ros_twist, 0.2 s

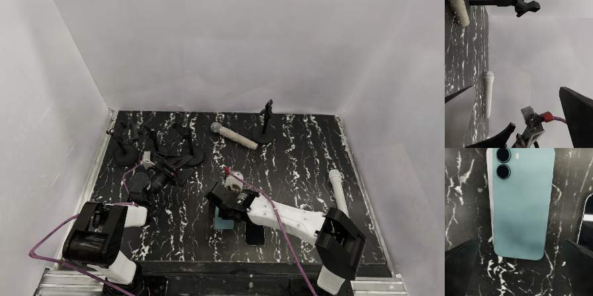R 240 9 76, 49 10 -86, 0 -99 -11, 90. L 373 148 176, 81 -59 1, 0 0 100, 90. Camera -82 36 943, 57 -1 -82, 1 -100 2

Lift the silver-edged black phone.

right_twist: {linear: {x: -0.013, y: -0.115, z: -0.018}, angular: {x: 0.00, y: -0.02, z: -0.02}}
right_gripper: {position: 0.090}
left_twist: {linear: {x: 0.000, y: 0.000, z: 0.000}, angular: {x: 0.00, y: 0.00, z: 0.00}}
left_gripper: {position: 0.090}
